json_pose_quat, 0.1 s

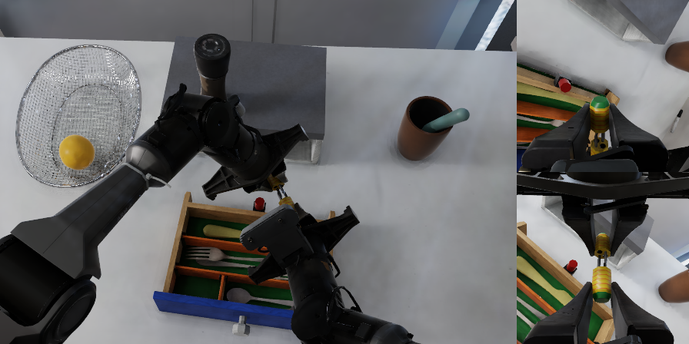R 331 -55 144, 85 12 -52, 39 -80 46, 20. L 393 -26 145, 13 -43 -89, 38 -81 45, 20. Camera 5 7 861, 49 -1 -87, 2 -100 3
{"right": {"position": [0.331, -0.055, 0.144], "rotation": [0.103, 0.817, 0.300, 0.481], "gripper": 0.020}, "left": {"position": [0.393, -0.026, 0.145], "rotation": [0.232, 0.951, 0.206, 0.019], "gripper": 0.020}}

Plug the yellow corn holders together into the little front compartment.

{"right": {"position": [0.333, -0.054, 0.145], "rotation": [0.103, 0.817, 0.298, 0.482], "gripper": 0.000}, "left": {"position": [0.393, -0.025, 0.144], "rotation": [0.232, 0.950, 0.206, 0.020], "gripper": 0.000}}
